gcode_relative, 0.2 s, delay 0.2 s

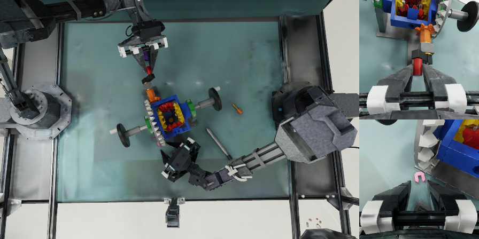R -138 23 29, 50 65 -57, 79 -61 0, 29. L 124 80 112, -78 -15 -61, -36 90 25, 13. Camera -161 -10 797, 16 -2 -99, -2 -100 2

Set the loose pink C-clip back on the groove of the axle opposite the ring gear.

T1 G91 G1 X3.0 Y3.2 Z-3.3 A0.0 B-0.4 C0.1 S30.3
T2 G91 G1 X0.0 Y0.0 Z0.0 A0.0 B0.0 C0.0 S8.4
